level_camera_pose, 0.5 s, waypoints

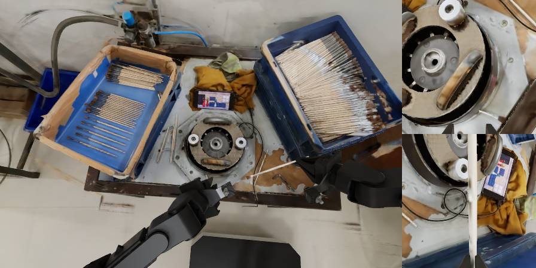R 274 638 117, -58 67 47, -25 -69 68, 3. L 36 681 62, 41 74 54, 51 31 -81, 19. Base. Camera 886, 1 96 29, 100 -1 0
R569659279442567547475431568003 L509670265541574554551531419019 B500500500

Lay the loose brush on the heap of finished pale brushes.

R585645283450570551474432569000 L490677267525572565571532437020
